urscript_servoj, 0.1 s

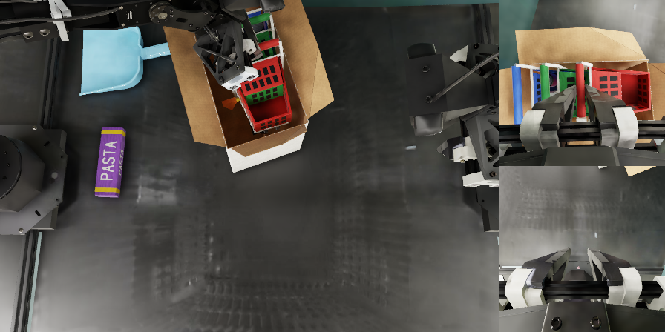R joints -2 -27 22 0 85 -1, 4 -219 278, 1 17 -99, 100 0 1, 25. L joints 22 3 12 -3 42 6, 165 21 210, 16 -52 -84, -96 -29 0, 10. Camera -165 8 802, 24 3 -97, 1 -100 -3
servoj([-0.0306, -0.4769, 0.3923, 0.0070, 1.4798, -0.0244]) # right
rq_move(162) # right
servoj([0.3795, 0.0456, 0.2095, -0.0557, 0.7363, 0.1102]) # left
rq_move(218) # left

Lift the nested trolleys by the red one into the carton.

rq_move(156) # right
servoj([0.3658, 0.0932, 0.2829, -0.0572, 0.6505, 0.1104]) # left
rq_move(255) # left
